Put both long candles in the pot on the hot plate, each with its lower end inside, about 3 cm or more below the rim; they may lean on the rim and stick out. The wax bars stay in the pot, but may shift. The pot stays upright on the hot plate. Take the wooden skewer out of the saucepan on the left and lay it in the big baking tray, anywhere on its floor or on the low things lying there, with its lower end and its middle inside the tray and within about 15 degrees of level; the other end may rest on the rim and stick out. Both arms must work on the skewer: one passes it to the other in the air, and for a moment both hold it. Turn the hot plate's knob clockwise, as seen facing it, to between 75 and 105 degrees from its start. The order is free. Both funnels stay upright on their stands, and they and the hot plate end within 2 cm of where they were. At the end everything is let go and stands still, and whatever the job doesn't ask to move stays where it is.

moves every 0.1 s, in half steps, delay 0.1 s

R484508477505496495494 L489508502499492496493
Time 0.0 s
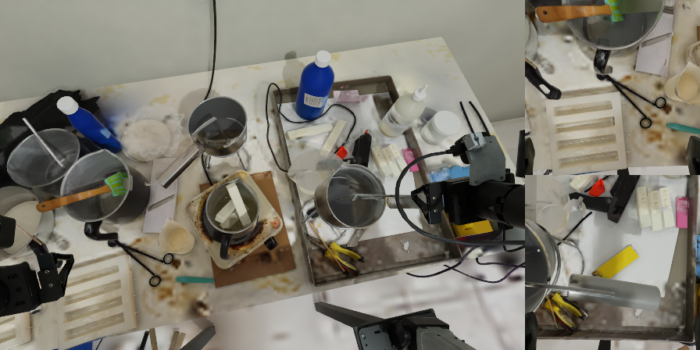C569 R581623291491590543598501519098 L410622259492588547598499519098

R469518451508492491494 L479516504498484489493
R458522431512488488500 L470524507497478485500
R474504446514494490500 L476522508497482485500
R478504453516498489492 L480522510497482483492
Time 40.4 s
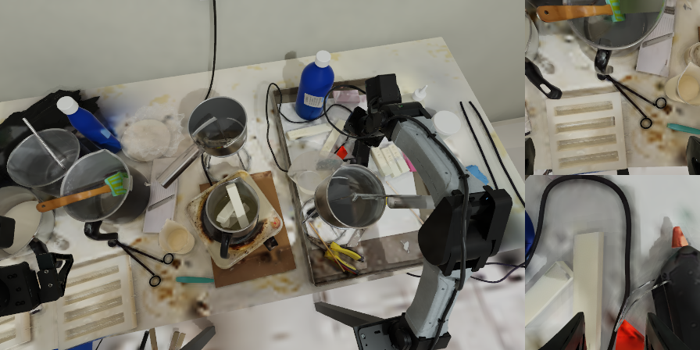C569 R565679356496592539585524454039 L410623259491588547598499520098

R486480530512508500500
R489480526513504498500
R494478523511502498500
R494478521511500498500
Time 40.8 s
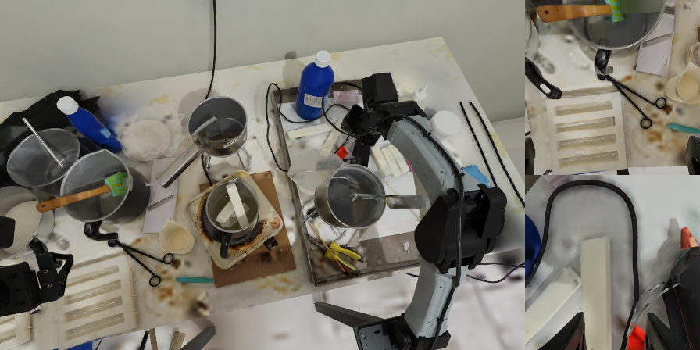C569 R564679357497591541583525450039 L410623259491588547598499520098

R492478521511500498500
R492480519511500498500
R492482519511500498500
R493488513506498499500
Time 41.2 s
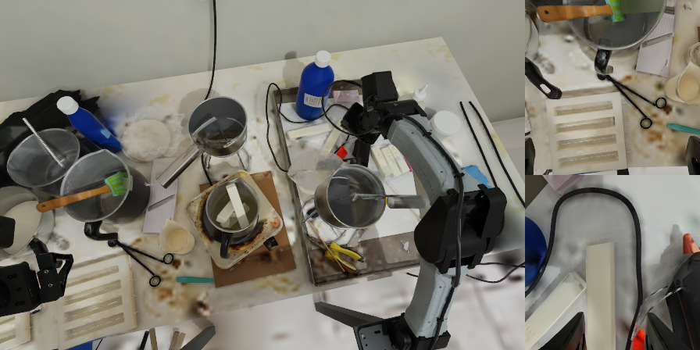C569 R564677359497590543583526451039 L410623259491588547598499520098

R497492507
R501496504
hold
R502504498
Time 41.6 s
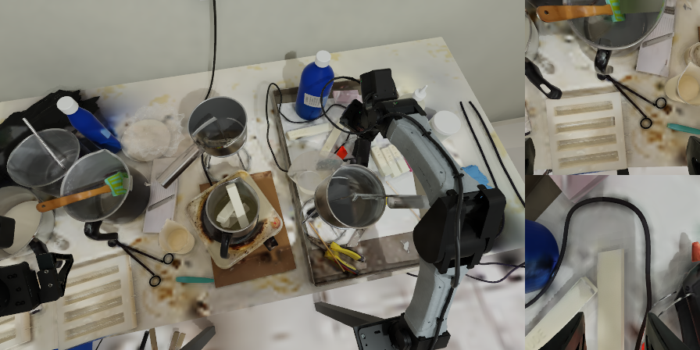C569 R563676360497589545583527452039 L410623259491588547598499520098

R502504498
R502504498
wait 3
R498528512
R493552527500500500500
R492560531
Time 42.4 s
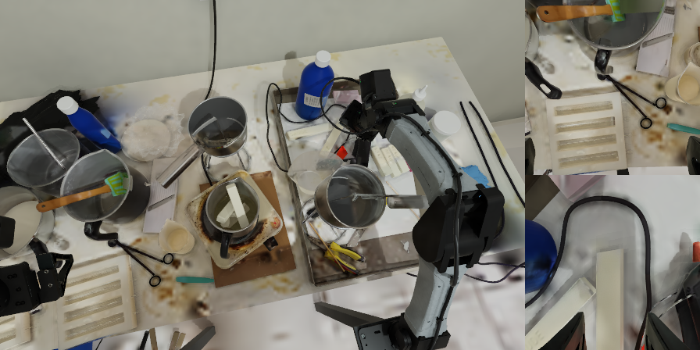C569 R563678361497589545583527451039 L410623259491588547598499520098

R493564535502500502500
R494554540506502503500
R494538544509502504500
R492532541509502504500
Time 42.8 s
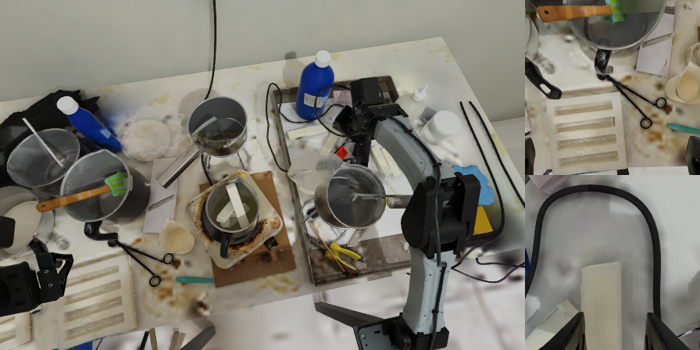C569 R562690365498590543583525451039 L410623259491588547598499520098

R494522531507500503500
R496520522
R498516512
R499512508
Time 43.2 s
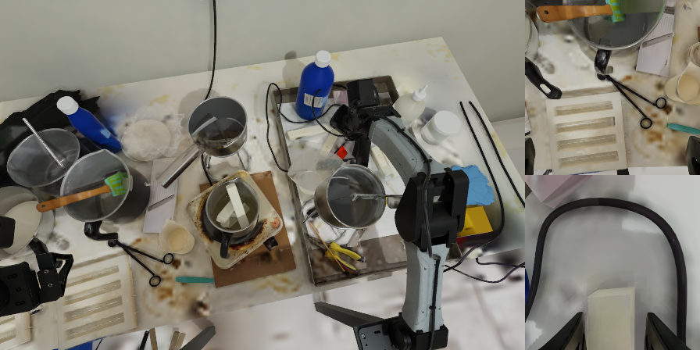C569 R561694369497589546583528452039 L410623259491588547598499520098

R499512504
R500512500
R500512500498500502492
R500512500498500502492
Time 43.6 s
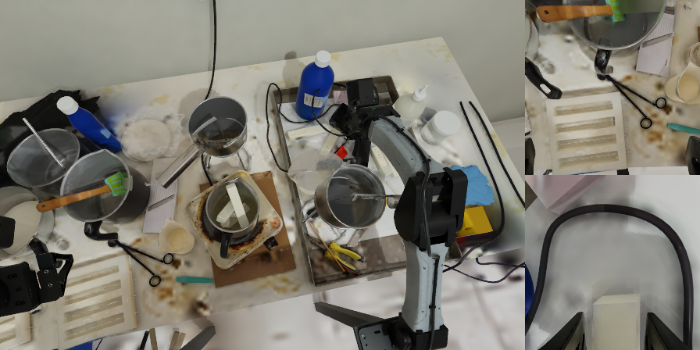C569 R561694370497588547583529452037 L410623259491588547598499520098

R500512500498500502464
R500510498496500501469
R501510496496500501472
R501510496496500501473
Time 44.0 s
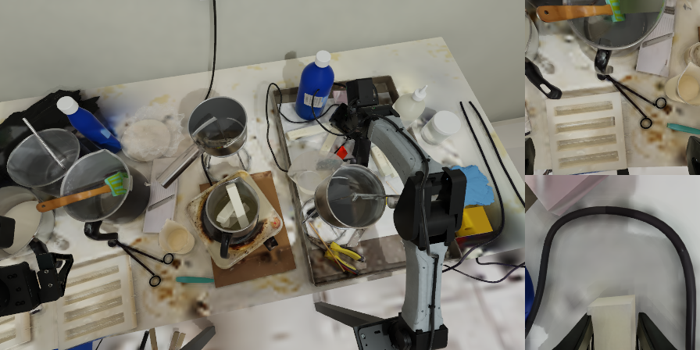C569 R561694371497588547583529452028 L410623259491588547598499520098

R500510492496500501473
R500502488
R501494484
R504478480
R506462477
R511440474
R513418472
R511420476
